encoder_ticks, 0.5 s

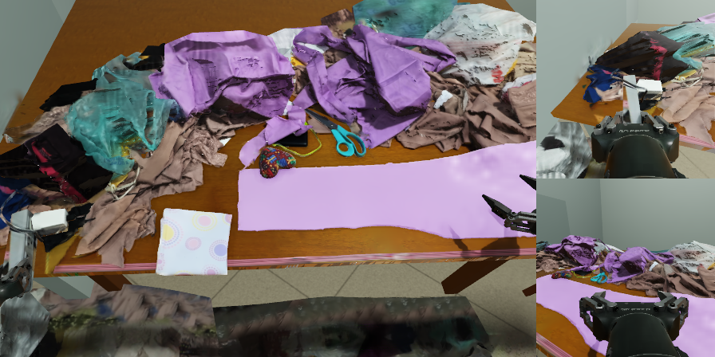R joints -104 59 72 133 42 -32 -21, 427 -354 126, 95 22 -23, 23 -97 2, 102. L joints 137 -17 -95 -95 -79 33 7, 512 613 68, 80 3 -59, 4 -100 0, 31. Camera 158 198 709, 55 -13 -82, -23 -97 0
865,2716,2862,3566,2522,1683,1804,102,3606,1852,964,968,1150,2421,2129,31

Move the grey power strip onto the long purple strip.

865,2716,2862,3566,2522,1683,1804,102,3661,1849,874,954,1133,2444,2134,0
